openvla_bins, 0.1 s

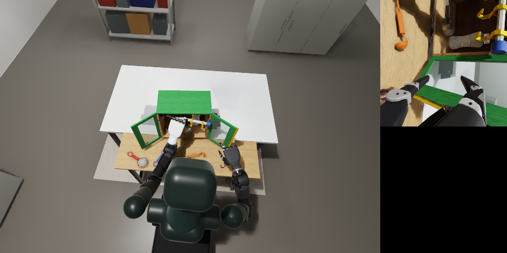R 177 127 1144, -36 -36 86, -3 -92 -39, 50, tips 22 61 204, 18 129 202, 3 69 135, -20 76 137, -43 84 138. L -25 -47 1167, 51 -66 55, 11 -58 -81, 15, tips 7 93 183, 9 131 179, 20 97 133, 42 104 129, 65 111 125. Camera 1277, 2 -49 -87

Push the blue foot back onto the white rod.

128 128 128 128 128 128 151 128 128 128 128 128 128 128 128 128 128 128 128 128 128 128 125 127 129 128 127 129 0 128 128 128 128 128 128 128 128 128 128 128 128 128 128 128
